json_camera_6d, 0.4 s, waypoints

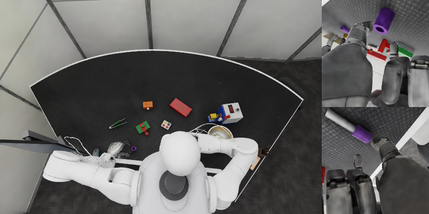R 52 291 1218, -9 43 90, 88 46 -13, 35, tips -53 -75 197, -50 -117 197, -28 -79 95, -8 -80 88, 11 -86 81. L -229 304 1211, 49 27 83, -16 -91 39, 46, tips -53 72 192, -52 128 193, -26 85 90, -5 87 85, 13 92 75. Camera 1293, 0 -40 -92
{"right": {"position": [0.052, 0.291, 1.218], "rotation": [0.467, -0.778, 0.420, 0.879, 0.458, -0.130], "gripper": 0.035, "thumb": [-0.053, -0.075, 0.197], "index": [-0.050, -0.117, 0.197], "middle": [-0.028, -0.079, 0.095], "ring": [-0.008, -0.080, 0.088], "little": [0.011, -0.086, 0.081]}, "left": {"position": [-0.229, 0.304, 1.211], "rotation": [-0.858, 0.328, 0.397, -0.164, -0.905, 0.392], "gripper": 0.046, "thumb": [-0.053, 0.072, 0.192], "index": [-0.052, 0.128, 0.193], "middle": [-0.026, 0.085, 0.090], "ring": [-0.005, 0.087, 0.085], "little": [0.013, 0.092, 0.075]}}

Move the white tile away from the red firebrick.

{"right": {"position": [0.052, 0.291, 1.218], "rotation": [0.468, -0.778, 0.419, 0.879, 0.458, -0.130], "gripper": 0.036, "thumb": [-0.053, -0.075, 0.197], "index": [-0.050, -0.117, 0.197], "middle": [-0.028, -0.079, 0.095], "ring": [-0.008, -0.080, 0.088], "little": [0.011, -0.086, 0.081]}, "left": {"position": [-0.211, 0.249, 1.225], "rotation": [-0.919, 0.148, 0.366, 0.002, -0.925, 0.379], "gripper": 0.048, "thumb": [-0.053, 0.072, 0.192], "index": [-0.052, 0.128, 0.193], "middle": [-0.026, 0.085, 0.090], "ring": [-0.005, 0.087, 0.085], "little": [0.013, 0.092, 0.075]}}
